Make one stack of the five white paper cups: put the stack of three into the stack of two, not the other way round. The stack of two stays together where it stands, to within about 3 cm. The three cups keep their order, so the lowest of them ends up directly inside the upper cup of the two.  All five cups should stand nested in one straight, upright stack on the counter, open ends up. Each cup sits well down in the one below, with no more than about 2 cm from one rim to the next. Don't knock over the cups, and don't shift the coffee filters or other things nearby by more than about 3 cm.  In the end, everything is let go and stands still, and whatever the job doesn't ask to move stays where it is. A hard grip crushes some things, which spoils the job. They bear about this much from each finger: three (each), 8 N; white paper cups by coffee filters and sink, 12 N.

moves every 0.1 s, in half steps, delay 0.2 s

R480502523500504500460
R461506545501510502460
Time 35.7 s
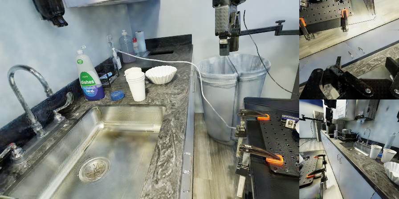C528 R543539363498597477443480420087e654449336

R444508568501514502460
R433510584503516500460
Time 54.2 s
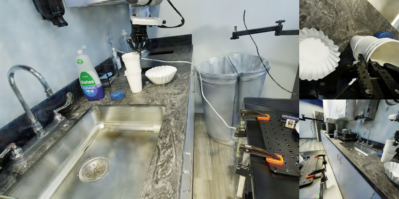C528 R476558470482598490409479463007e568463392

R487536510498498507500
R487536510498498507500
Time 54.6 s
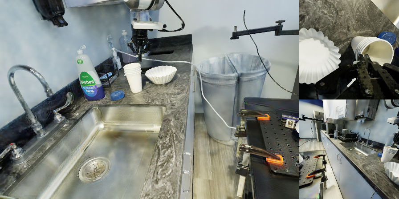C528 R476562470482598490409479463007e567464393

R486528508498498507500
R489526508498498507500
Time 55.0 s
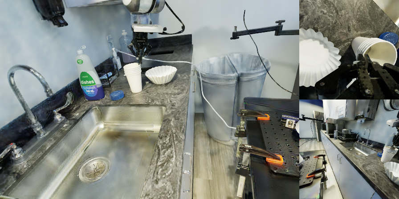C528 R476565470481598490409479463007e566465393

R487520510498498507523
R487516510499498506523
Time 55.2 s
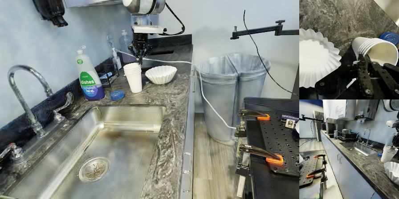C528 R476566470481598490409479463007e566465394

R487514510499498506520
R487512510499498506510
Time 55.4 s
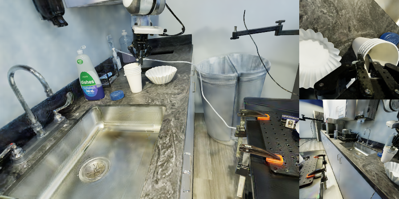C528 R476566470481598490409479463020e566465394

R489512508
R490512507
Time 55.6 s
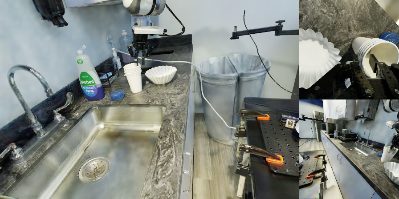C528 R476566470481598490410479463030e566465394

R493508508
R492504506
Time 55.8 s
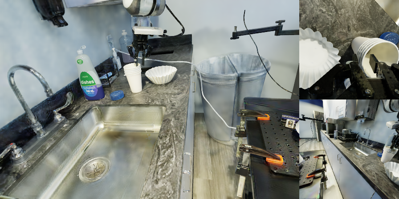C528 R475567471480597490410477463030e566465394

R494498505
R494496502
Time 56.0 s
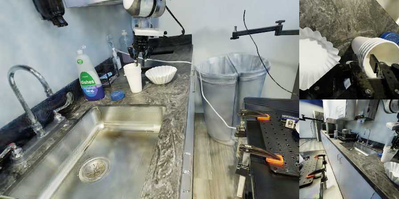C528 R475568471479597490410477463030e566466394

R496496501
R501484502497500500540
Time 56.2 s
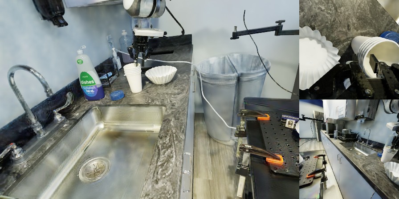C528 R474568471479597490410477462030e566466395

R507472502499500498540
R515446503499500498540
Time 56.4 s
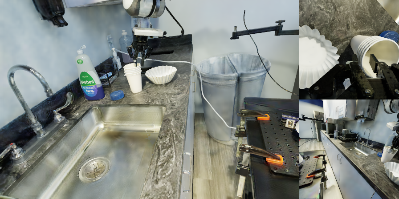C528 R474568472479597490410476462032e565466395

R522424503498500497540
R534394502498500497535
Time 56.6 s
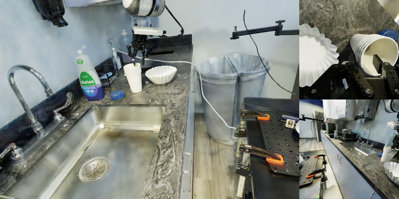C528 R473566473478597490411476462053e566466395

R542372503498500497525
R540398500499502496515
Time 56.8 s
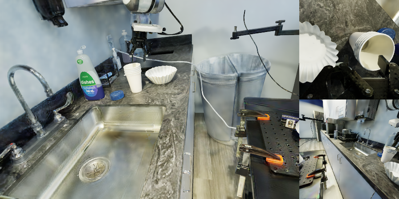C528 R474560474477597490411475462072e567465395

R536436495498502494506
R530474493500502493500
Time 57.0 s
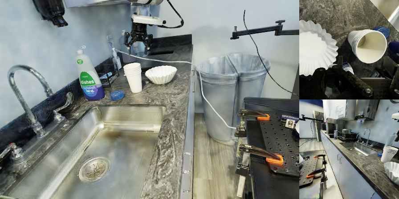C528 R475551475476596489411474462088e569463394

R524498492498502491500
R521504491500502493500
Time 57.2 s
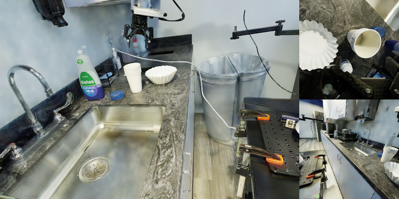C528 R476547475476596489411473462087e570461393

R521504491500502493500
R518502494501502492500
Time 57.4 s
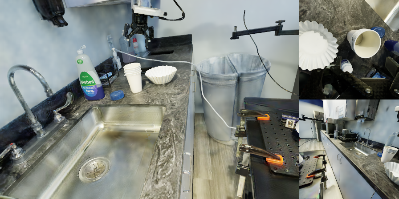C528 R476547474476596489411473462087e570461393

R516500495502502493500
R511496494
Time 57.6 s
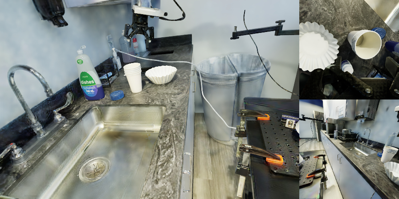C528 R477548474477597488411474463087e570461393

R505496494
R504494495
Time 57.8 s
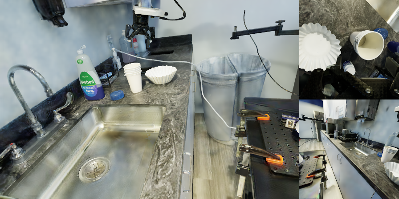C528 R478548474479597489410476463087e570461393

R503494498
R503496500
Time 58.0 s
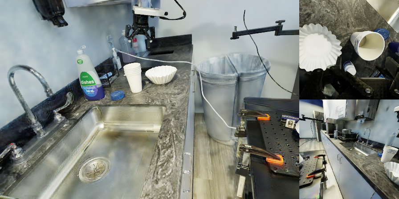C528 R478548474479597489410477463087e570461393

hold
hold
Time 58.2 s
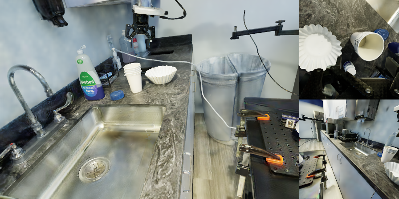C528 R479547474479597489410477463087e570460392

hold
R497502502
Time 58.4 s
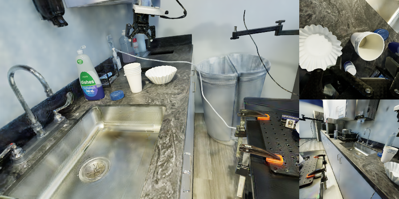C528 R479547474479597489410477463087e571460392

R497502502
R497502502
R497502502
R497502502
R497502502
R497502502
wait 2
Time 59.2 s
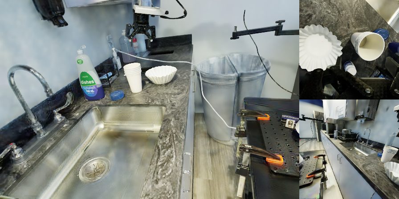C528 R479547474479597490410477463087e571460392

hold
hold
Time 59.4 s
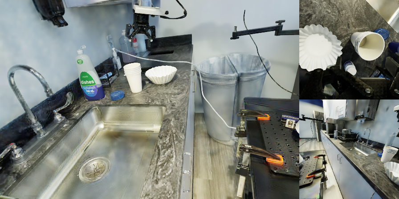C528 R479547474479597490410477463087e571460392

hold
hold
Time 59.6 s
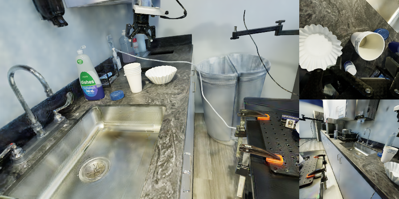C528 R479547474479597490410477463087e571460392

hold
hold
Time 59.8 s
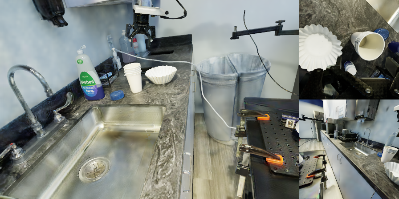C528 R479547474479597490410477463087e571460392

hold
hold
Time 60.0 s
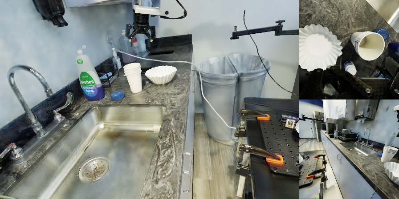C528 R479547474479597490410477463087e571460392

hold
hold
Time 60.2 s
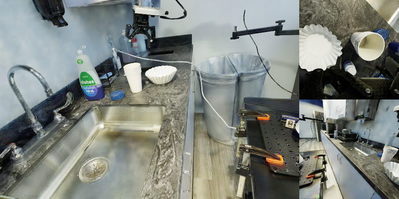C528 R479548474479597490410477463087e571460392

done
